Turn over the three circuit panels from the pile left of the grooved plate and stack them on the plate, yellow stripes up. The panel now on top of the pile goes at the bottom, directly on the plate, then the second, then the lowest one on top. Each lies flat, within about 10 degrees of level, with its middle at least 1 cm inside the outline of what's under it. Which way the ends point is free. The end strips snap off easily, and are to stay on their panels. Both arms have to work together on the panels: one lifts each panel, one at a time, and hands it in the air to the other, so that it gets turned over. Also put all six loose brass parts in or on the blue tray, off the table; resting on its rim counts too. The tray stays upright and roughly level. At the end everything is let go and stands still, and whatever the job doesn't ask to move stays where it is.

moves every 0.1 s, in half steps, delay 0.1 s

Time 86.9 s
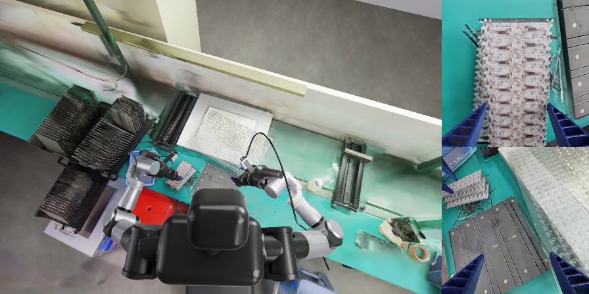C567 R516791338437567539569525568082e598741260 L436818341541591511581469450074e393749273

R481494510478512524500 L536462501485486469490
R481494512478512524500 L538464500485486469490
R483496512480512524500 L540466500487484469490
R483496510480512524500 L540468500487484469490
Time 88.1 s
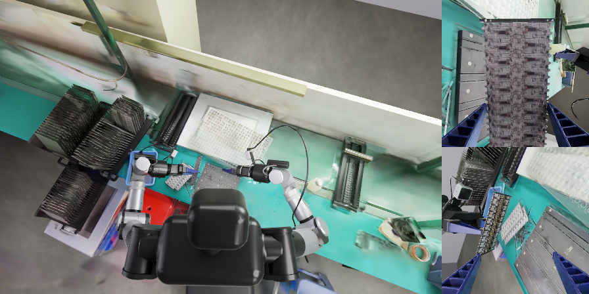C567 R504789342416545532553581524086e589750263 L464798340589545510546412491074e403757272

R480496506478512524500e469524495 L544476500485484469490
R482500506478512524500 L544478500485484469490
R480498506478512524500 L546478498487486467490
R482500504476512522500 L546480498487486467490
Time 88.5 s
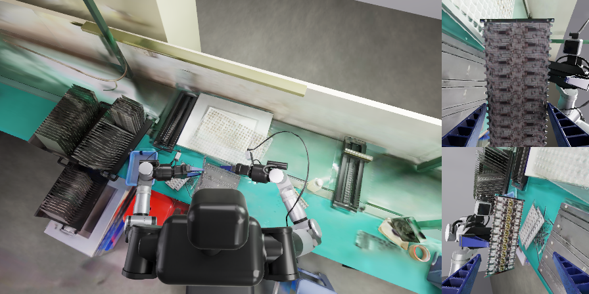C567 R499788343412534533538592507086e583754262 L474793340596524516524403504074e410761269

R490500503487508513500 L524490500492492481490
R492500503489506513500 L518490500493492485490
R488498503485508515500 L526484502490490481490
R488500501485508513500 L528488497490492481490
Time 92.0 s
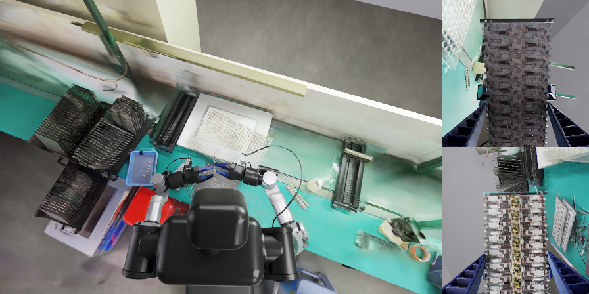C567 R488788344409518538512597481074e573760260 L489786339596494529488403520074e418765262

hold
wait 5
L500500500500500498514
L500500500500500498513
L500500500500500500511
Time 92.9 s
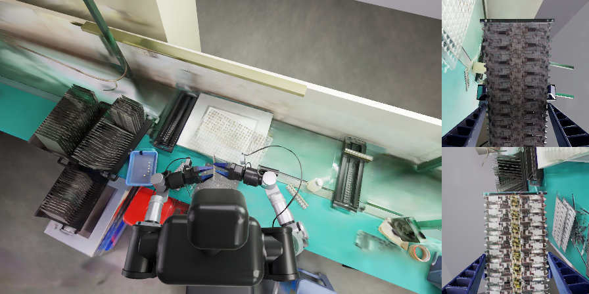C567 R488788344409518538512597481074e573761260 L489786339596494529488403520080e418765262

hold
hold
hold
R516500500503498494490 L480506500502500504500
R530502499507494485490 L460510498503502508500
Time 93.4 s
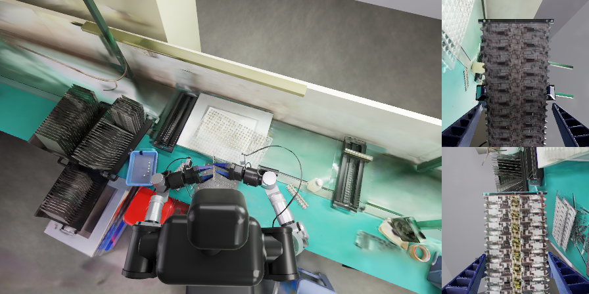C567 R488788344409518537512597481074e573761260 L489786339596494529488403520086e418765263

R534504499512490477490 L448514499508508519500
R532506495515486470490 L448514501513514529500
R525512488515486470490 L450512503517516533500
R521518484515486470490 L454514500515516533500
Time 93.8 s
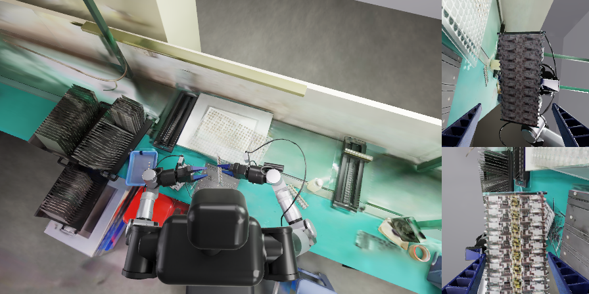C567 R495790343411532532531595491074e580756263 L478789339597508522505401513086e410762266

R514524481513486471490 L454516500515516533500
R510524483513486471490 L454516500515516531500
R506526481515486470490 L454518500515516531500
R502526484515486470490 L452520503515516533500
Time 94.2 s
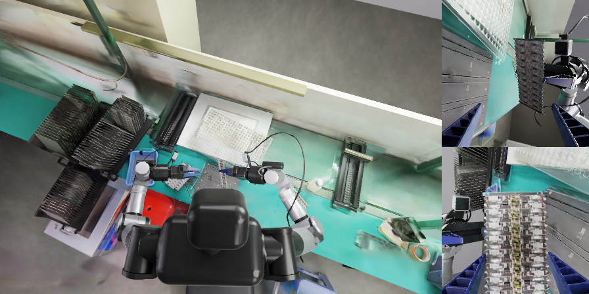C567 R499795339417549528551586504074e586752264 L468793339595529513529404501086e401756270

R498526482513486471490 L454522502517516533500
R498526482515484470490 L454522502517516531500
R496528482515484470490 L456524500515518531500
R494528484513486471490 L456524502515516533500
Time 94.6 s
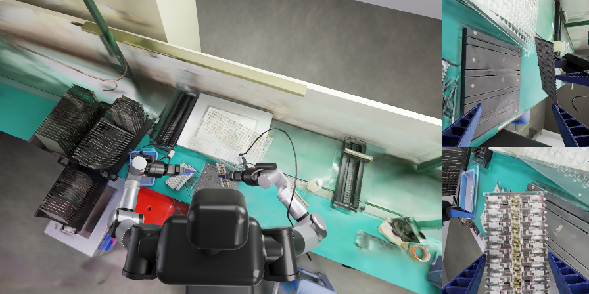C567 R500802335427563526568571518074e588750267 L457799339587550507550415486086e395751274

R491528485513486471490 L456526504515516533500
R491528485513484473490 L456526504515516533500
R489528485513484473490 L458528504515516533500
R489530487515486470490 L458528504515516531500
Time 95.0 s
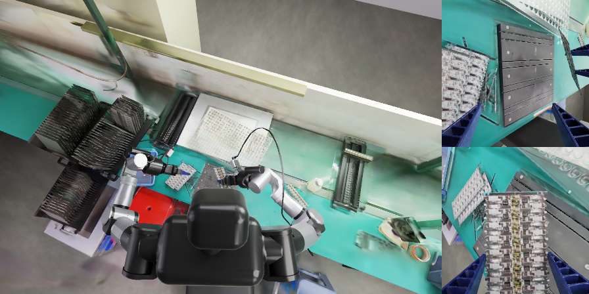C567 R499809332440576525579552531074e586750271 L448805340572569504567432471086e391747276

R487528487515484472490 L460530504515516531500
R487528487513484473490 L460532504515516533500
R487530493513486471490 L462534504515518531500
R485530493513486471490 L464534503515518531500
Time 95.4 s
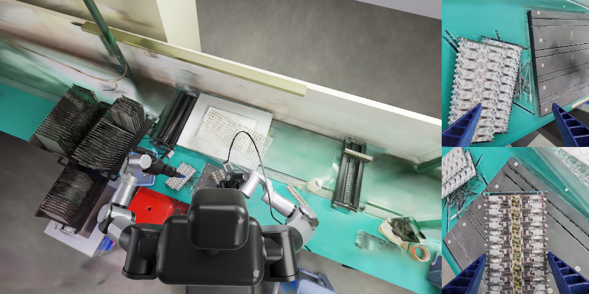C567 R498815330455585528585530544074e580752274 L439812340555584505577453456086e389744276

R487528495511486473490 L470534503513514529500
R489526495510488477490 L478530502512512525500
R492520499510492483490e468514505 L482526502510510519500
R492518499507494487490 L488522499505508514500
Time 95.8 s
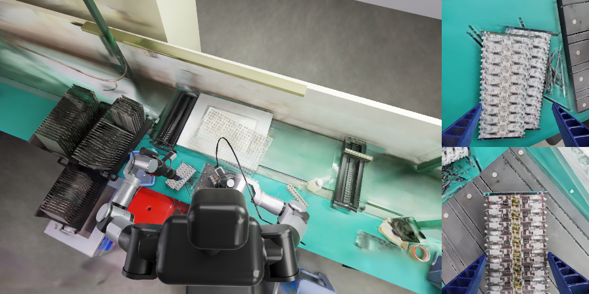C567 R496821329469589533584510554074e573755278 L432819341538592509579473445086e388743276

R494516499503496492490 L492520499505506512500
R496514502503496494490 L496516500505504508500
R496510504504498496490 L500512500503504506500
R494508503502498496490 L498512500501502506500
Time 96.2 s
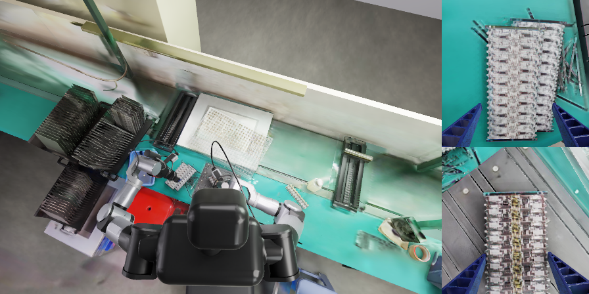C567 R495824329473590534583504556074e569756278 L431822342531594511579481441086e388744276

R496508502502498496490 L500510500502502504500
R496508504504498496490 L498510500503502506500
R496508504 L496512498503504506500
R496504502 L500506500
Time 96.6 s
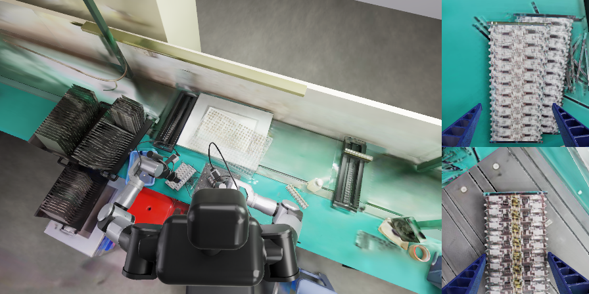C567 R494826329475590535582501557074e567757279 L430824342527595512579485440086e389744276

hold
hold
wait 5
R500502500500498498490 L502508500
R500506500 L502514500
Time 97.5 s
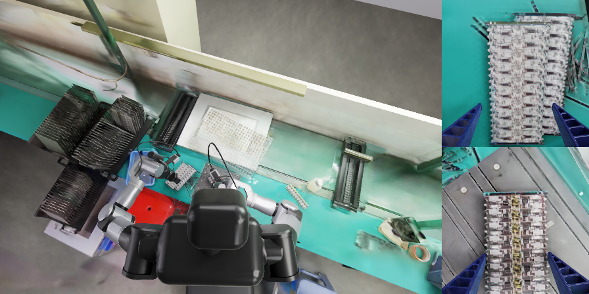C567 R494827329476590535582500557074e567757279 L430825342527596513578486439086e389745276

R500506500 L502514500
R500506500 L502510500
R500504500 L502510500
R502506500 L502510500
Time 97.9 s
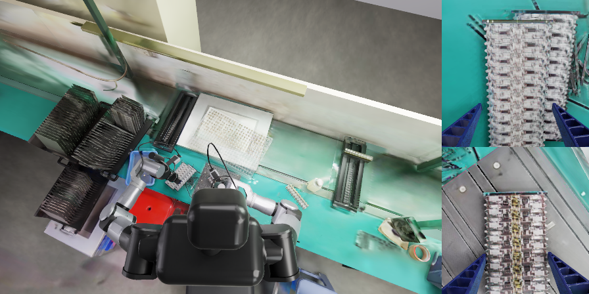C567 R494828329476591535582499558074e566757279 L430828341527596513578486439086e390746276

R500506500 L502510498
R502504498 L500506498
hold
hold
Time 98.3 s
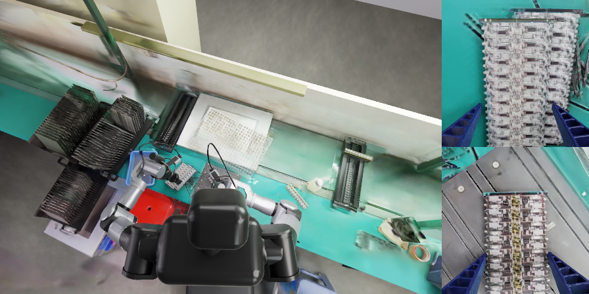C567 R494828329476591535582499558074e566757279 L431829341527596513578486439086e391746276

hold
R500500498502500500514 L500500500500502500460
R500500500502500500514 L500500500500502500460
R500500498500500500512 L500500500500500500460
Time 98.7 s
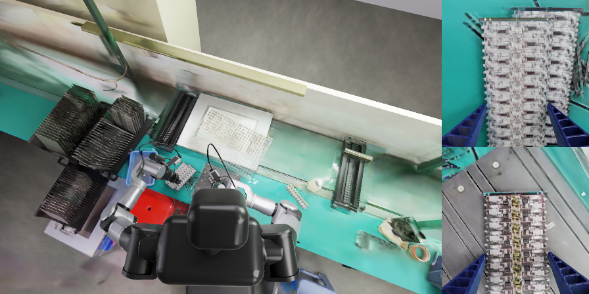C567 R494828329476590536582499558080e566757279 L431829341527596513577487438075e391746276

L500500500500500500460
L500500500500500500460
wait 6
R504482500 L506480499498498496490
R506462499498502502500 L510460499495496492490
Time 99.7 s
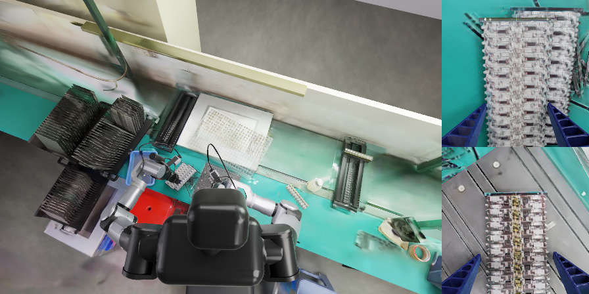C567 R494828329476590535582499558086e567757279 L431829341527596512577486438074e391746276

R505458506494508517500 L519448506492490481490
R503462508489512527500 L526450504489486471490
R507466509489514529500 L526454504487484471490
R503466512489514529500 L530458501485484471490
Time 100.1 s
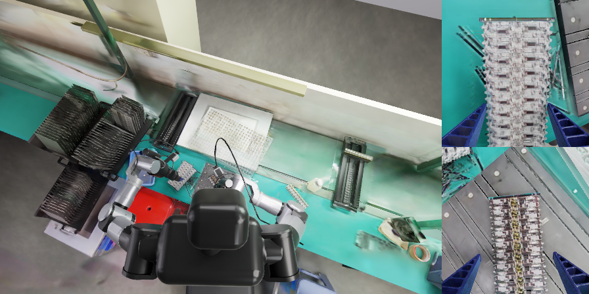C567 R495820329466589531584514552086e573755278 L436820340541591508578469446074e390745276

R507468511487514529500 L536460503485484469490
R507466513489516529500 L538464500487484467490
R507468513489516529500 L540466500487484467490
R505468514487514531500 L542468498485486469490
